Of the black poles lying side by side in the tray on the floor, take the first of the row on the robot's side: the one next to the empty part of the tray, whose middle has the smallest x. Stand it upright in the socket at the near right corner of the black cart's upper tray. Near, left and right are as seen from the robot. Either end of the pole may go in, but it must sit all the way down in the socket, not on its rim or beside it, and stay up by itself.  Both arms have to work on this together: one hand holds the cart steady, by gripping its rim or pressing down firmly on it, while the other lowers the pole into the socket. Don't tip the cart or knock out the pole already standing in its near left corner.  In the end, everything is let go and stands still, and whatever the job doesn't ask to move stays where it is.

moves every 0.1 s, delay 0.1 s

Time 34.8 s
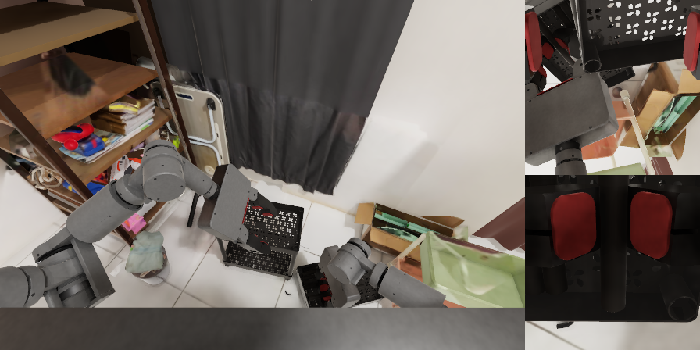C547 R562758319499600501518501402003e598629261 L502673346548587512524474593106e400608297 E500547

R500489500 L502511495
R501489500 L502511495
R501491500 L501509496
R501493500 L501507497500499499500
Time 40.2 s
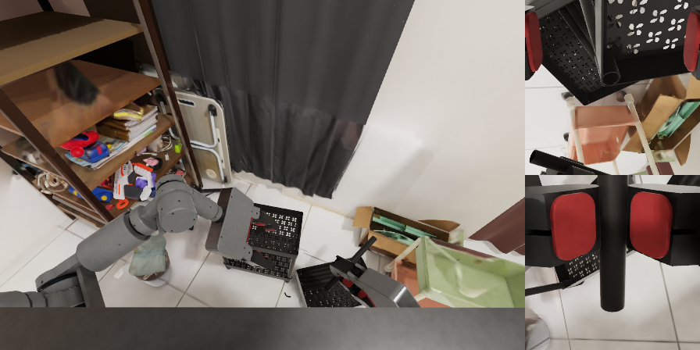C547 R560697319471573562559565451003e620616187 L503693342549586514521473594106e399621286 E500547

R500500502e500500501
R500499507502498499500e500501502
R499497513505497497500e499501502
R498496519508495496500e498502502
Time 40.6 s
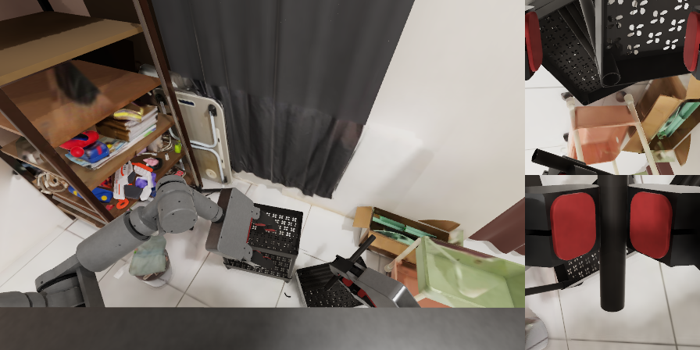C547 R560697321471572563561565453003e620616188 L503693342549586514521473594106e399621286 E500547

R498495524510494495500e498502503
R497494528512493495500e498504504
R495492530514491494500e497504505
R494490530515490492500e496505506
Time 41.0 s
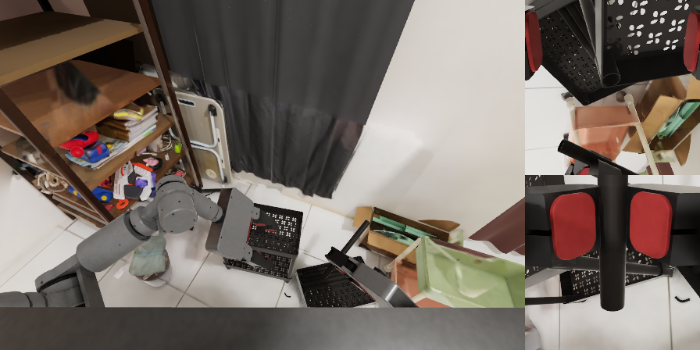C547 R558695331469564571569566470003e619618189 L503693342549586514521473594106e399621286 E500547

R492488530516489491500e496506507
R490488529517488491500e496507507
R489487526518488491500e496507507
R487486521518487491500e496506507
